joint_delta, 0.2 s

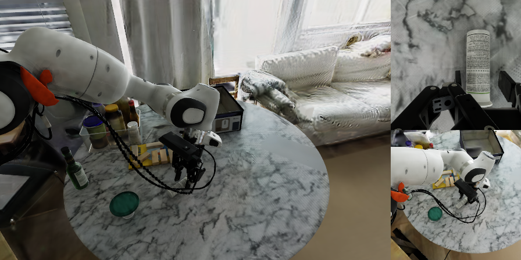R joints -18 52 0 -74 -3 104 -10, 602 -216 23, -39 6 -92, 15 99 1, 51. Camera 230 -571 602, 65 51 -57, 60 -80 -2

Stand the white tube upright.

R499487499469499532501501
